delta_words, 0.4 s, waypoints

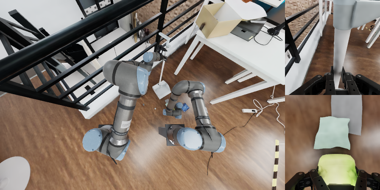R 445 1308 221, 0 100 0, 90 0 43, 71. L 235 704 668, 64 56 53, 70 -14 -70, 21. Camera 1322, 0 94 33, 100 0 0

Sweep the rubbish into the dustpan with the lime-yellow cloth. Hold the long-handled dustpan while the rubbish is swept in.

R down 2 near 2 tipaway 0 close 10 L left 3 down 2 away 5 tipaway 0 close 20
